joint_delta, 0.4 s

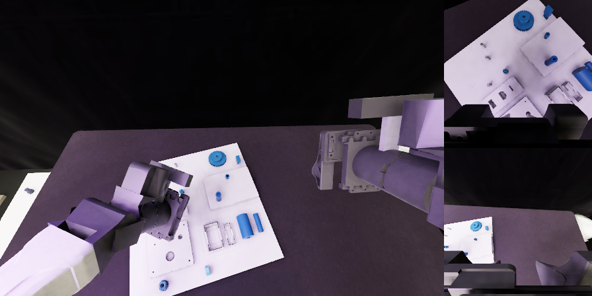R joints 0 72 71 -42 1 0, 336 -253 220, 74 -2 -67, -1 -100 1, 74. L joints -24 89 61 -36 1 3, 295 117 66, 38 -18 -91, -45 -89 -1, 35. Camera 166 -20 565, 58 -2 -81, -7 -100 -3

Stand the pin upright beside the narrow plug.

L538727776411496481499
